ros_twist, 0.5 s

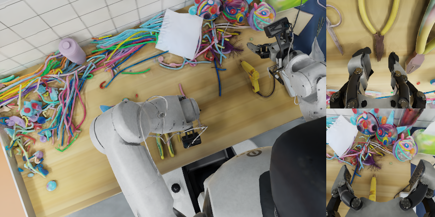R 459 -244 227, 82 12 -56, 15 -99 2, 120. L 294 110 21, 0 0 -100, 0 100 0, 31. Camera 229 192 1218, 10 -3 -99, -31 -95 0

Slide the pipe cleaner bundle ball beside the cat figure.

right_twist: {linear: {x: 0.000, y: 0.000, z: 0.000}, angular: {x: 0.00, y: 0.00, z: 0.00}}
right_gripper: {position: 0.120}
left_twist: {linear: {x: -0.086, y: 0.017, z: 0.227}, angular: {x: 0.00, y: 0.00, z: 0.00}}
left_gripper: {position: 0.032}
